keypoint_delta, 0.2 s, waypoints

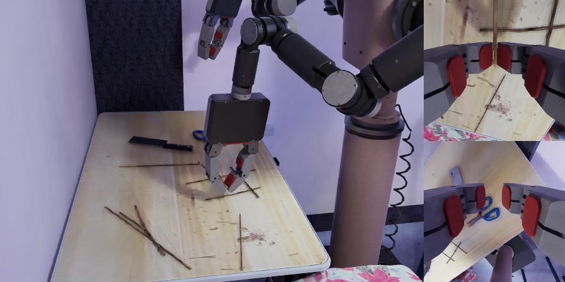R -19 399 1602, -32 95 -2, 56 21 80, 33. L 33 611 1052, -13 99 7, 94 10 33, 11. Camera 659, 0 41 91, 100 0 0

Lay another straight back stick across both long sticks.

R500500500498500497503501504 L500500500496500499504501502
